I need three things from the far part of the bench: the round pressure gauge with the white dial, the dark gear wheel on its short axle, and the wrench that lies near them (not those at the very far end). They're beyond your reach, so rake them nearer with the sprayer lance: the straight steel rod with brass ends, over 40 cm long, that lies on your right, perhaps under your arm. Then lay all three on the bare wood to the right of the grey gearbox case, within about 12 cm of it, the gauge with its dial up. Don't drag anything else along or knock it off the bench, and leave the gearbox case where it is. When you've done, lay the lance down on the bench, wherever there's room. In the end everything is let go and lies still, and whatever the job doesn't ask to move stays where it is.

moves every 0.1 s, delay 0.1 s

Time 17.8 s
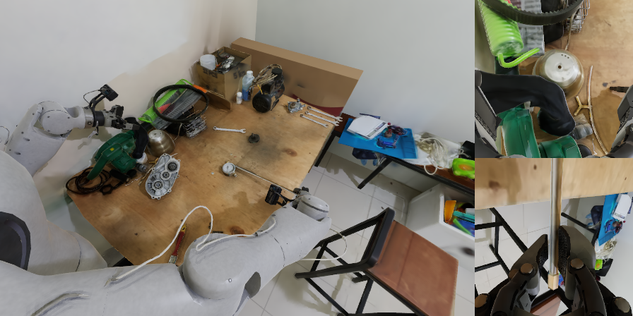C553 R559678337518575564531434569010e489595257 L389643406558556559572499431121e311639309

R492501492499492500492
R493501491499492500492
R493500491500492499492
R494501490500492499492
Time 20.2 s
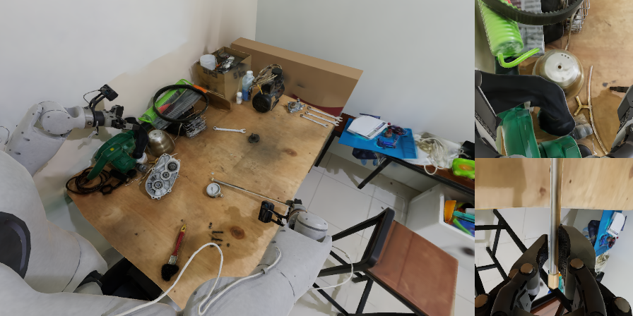C553 R550679325510576565521435573009e492590240 L389643406558556559572499431121e311639309

hold
hold
hold
hold
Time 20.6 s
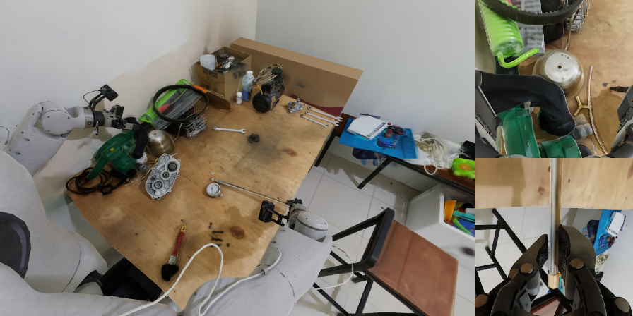C553 R550678325510575565521435573009e492590240 L389643406558556559572499431121e311639309

R500496500500501501492
R501492500500503502492
R502487502501504503492
R502485502502504503492
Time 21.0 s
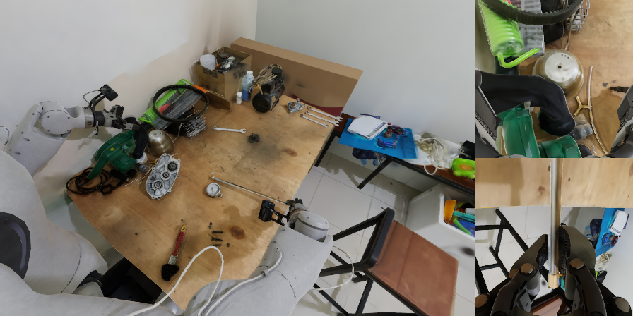C553 R550677325510576564524436573009e492589239 L389643406558556559572499431121e311639309

R504488506503507502492
R505491510503510502492
R504496517503512502492
R505501521503514502492
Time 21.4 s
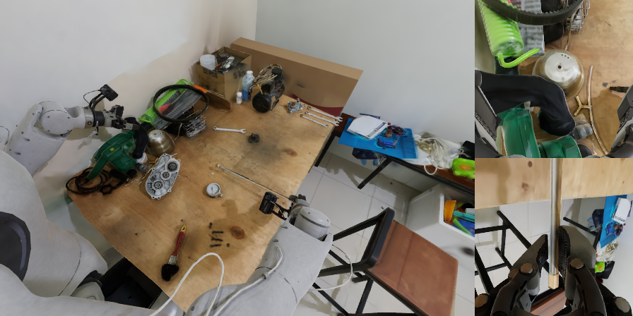C553 R553673327516574565535434567009e492589238 L389643406558556559572499431121e311639309

R503505525503515502492
R502506526504516502492
R503506526504516502492
R503506527504516501492
